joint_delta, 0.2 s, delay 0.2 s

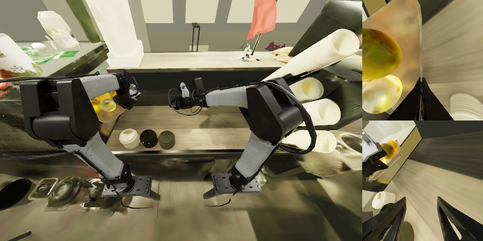R joints 27 102 65 -1 -28 14, 397 35 137, 42 73 -55, 57 -68 -46, 60. L joints 4 99 78 -46 -20 35, 398 333 127, 34 36 -87, -37 -80 -48, 3. Camera -82 7 553, 65 -1 -76, -2 -100 0

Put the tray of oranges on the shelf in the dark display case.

R495490504503498540501 L563606630451412393497
